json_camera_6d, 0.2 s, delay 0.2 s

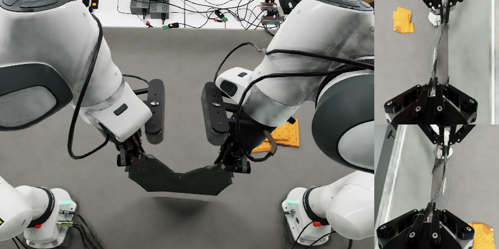R 75 90 501, -29 66 69, -7 -74 67, 12. L -110 70 518, 13 58 80, 4 80 -59, 12. Camera 1023, 3 -39 -92
{"right": {"position": [0.075, 0.090, 0.501], "rotation": [-0.955, -0.142, -0.259, -0.073, -0.735, 0.674], "gripper": 0.012}, "left": {"position": [-0.110, 0.070, 0.518], "rotation": [0.990, -0.112, -0.082, 0.042, 0.805, -0.592], "gripper": 0.012}}

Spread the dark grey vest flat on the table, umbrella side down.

{"right": {"position": [0.078, 0.089, 0.504], "rotation": [-0.953, -0.187, -0.237, -0.024, -0.737, 0.675], "gripper": 0.000}, "left": {"position": [-0.110, 0.087, 0.501], "rotation": [0.989, -0.100, -0.104, 0.016, 0.791, -0.611], "gripper": 0.000}}
